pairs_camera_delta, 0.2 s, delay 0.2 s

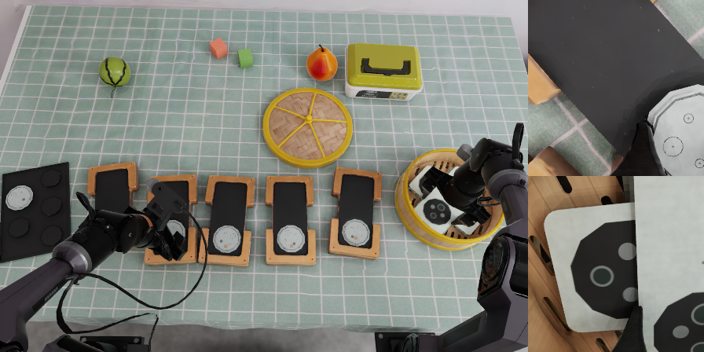R 388 66 883, -2 41 91, 67 68 -29, 73. L -198 120 852, 18 16 97, 77 59 -24, 53. Camera 872, 1 -40 -91

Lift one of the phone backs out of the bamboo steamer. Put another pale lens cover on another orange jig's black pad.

R: position x=+1 y=+1 z=+4 grip=-11 | L: position x=-1 y=+6 z=+1 rotation rx=-0.7 ry=-0.1 rz=-0.1 grip=+15
